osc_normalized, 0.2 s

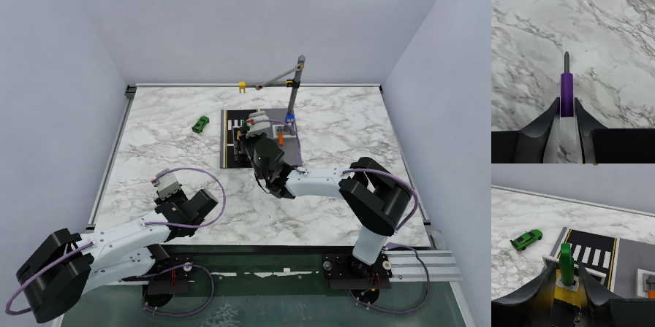R 392 35 185, 96 29 -1, 29 -96 1, 20. L 215 280 68, 77 53 -36, 58 -82 2, 13. Camera -108 40 840, 49 -1 -87, -1 -100 0

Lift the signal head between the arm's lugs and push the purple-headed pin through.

[-0.001, 0.008, -0.005, -0.011, 0.005, 0.002, 1.00, 0.000, 0.000, 0.000, 0.000, 0.000, 0.000, 1.00]
